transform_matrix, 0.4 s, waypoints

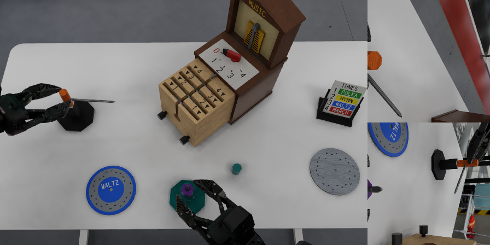R 339 -6 88, 70 61 -37, 66 -75 -1, 47. L 577 312 115, 62 -63 -47, -73 -68 -5, 44. Camera 139 -4 858, 44 1 -90, 0 -100 -1
right matrix: 0.282 0.658 0.699 0.339 0.239 -0.753 0.613 -0.006 0.929 -0.006 -0.370 0.088; gripper: 0.047
left matrix: 0.287 -0.728 0.622 0.577 -0.371 -0.683 -0.629 0.312 0.883 -0.050 -0.466 0.115; gripper: 0.044

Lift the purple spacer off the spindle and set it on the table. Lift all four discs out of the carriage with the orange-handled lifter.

right matrix: 0.289 0.657 0.696 0.338 0.248 -0.754 0.608 -0.009 0.925 -0.003 -0.381 0.080; gripper: 0.048
left matrix: 0.288 -0.727 0.624 0.577 -0.371 -0.685 -0.627 0.313 0.883 -0.051 -0.467 0.115
